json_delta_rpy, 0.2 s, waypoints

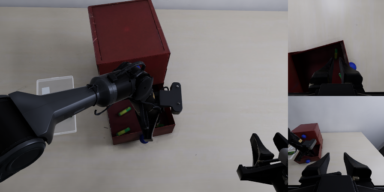R 175 -286 244, 91 8 -41, 8 -100 -2, 41. L 284 -74 58, 1 -27 -96, -100 -3 0, 16. Camera 14 -19 722, 46 -3 -89, 3 -100 5

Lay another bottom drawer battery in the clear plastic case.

{"right": {"position": {"x": 0.0, "y": 0.0, "z": -0.1}, "rotation": {"roll": 0.0, "pitch": 0.1, "yaw": 0.0}, "grip": 0.42}, "left": {"position": {"x": 1.2, "y": -9.9, "z": -5.2}, "rotation": {"roll": -4.7, "pitch": 3.9, "yaw": -5.8}}}
